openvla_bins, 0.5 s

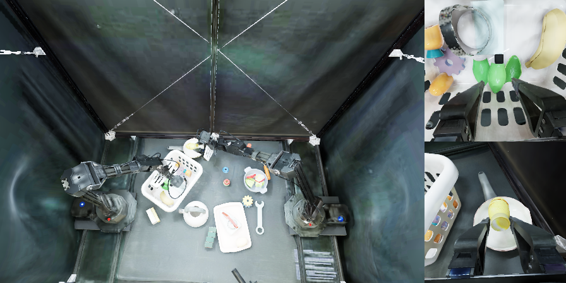R -88 30 1307, -81 0 58, 33 -83 45, 29. L -236 194 1244, 4 48 88, -53 75 -39, 43. Camera 1248, 1 -45 -89

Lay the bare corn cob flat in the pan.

126 131 145 129 130 130 0 128 100 78 126 129 124 177
